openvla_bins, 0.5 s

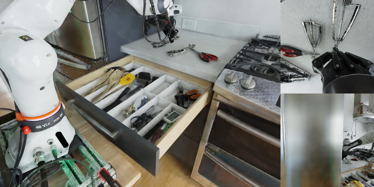R 201 -341 1081, 30 65 70, -54 -49 69, 7. Camera 409, -2 -81 -58

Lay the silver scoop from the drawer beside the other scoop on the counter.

129 137 138 128 128 128 0
